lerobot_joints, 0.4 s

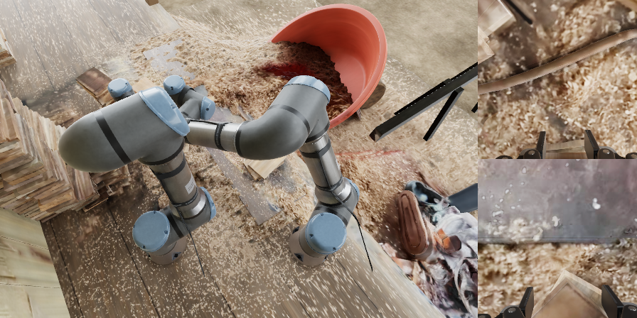R joints -31 -124 -87 -58 92 114, 462 242 25, -2 3 -100, -83 -56 0, 71. L joints -56 -99 -124 -48 88 -45, 447 405 21, -1 -4 -100, 98 -19 0, 43. Camera -181 16 984, 48 -2 -88, 1 -100 2
{"right_j1.pos": -31.4, "right_j2.pos": -124.3, "right_j3.pos": -87.2, "right_j4.pos": -57.7, "right_j5.pos": 91.8, "right_j6.pos": 114.1, "right_grip.pos": 81, "left_j1.pos": -55.6, "left_j2.pos": -99.3, "left_j3.pos": -124.1, "left_j4.pos": -48.4, "left_j5.pos": 88.4, "left_j6.pos": -44.9, "left_grip.pos": 49}

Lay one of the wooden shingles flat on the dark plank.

{"right_j1.pos": -31.3, "right_j2.pos": -124.2, "right_j3.pos": -87.4, "right_j4.pos": -57.5, "right_j5.pos": 91.8, "right_j6.pos": 114.2, "right_grip.pos": 57, "left_j1.pos": -56.0, "left_j2.pos": -99.2, "left_j3.pos": -124.3, "left_j4.pos": -48.2, "left_j5.pos": 88.4, "left_j6.pos": -45.2, "left_grip.pos": 50}
